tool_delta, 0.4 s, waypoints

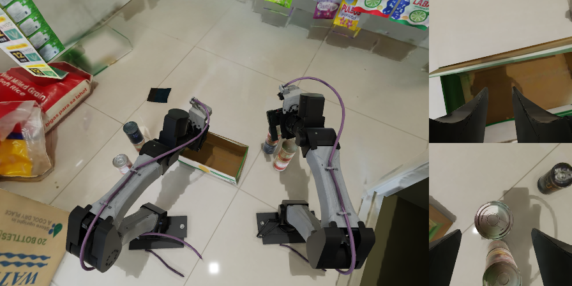R 220 702 450, -18 65 74, 96 -5 29, 83. L -56 734 435, 49 55 68, 81 1 -59, 27. Camera 900, -1 88 48, 100 2 0

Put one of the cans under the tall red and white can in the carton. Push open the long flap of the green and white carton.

R505497497501503499499 L497511508495502502499
